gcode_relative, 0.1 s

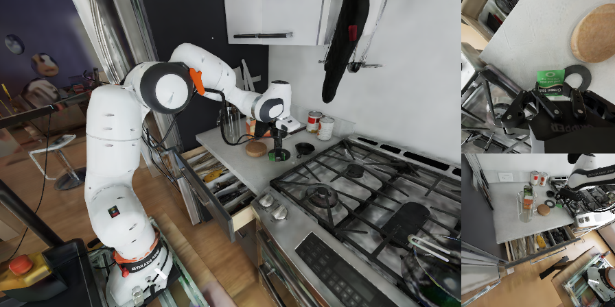R 653 -43 53, 1 0 -100, 78 62 1, 64. Camera 43 -478 593, 50 66 -57, 75 -66 -10

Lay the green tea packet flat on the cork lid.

G91 G1 X3.2 Y21.5 Z-0.1 A0.1 B-0.2 C3.7 S24.4
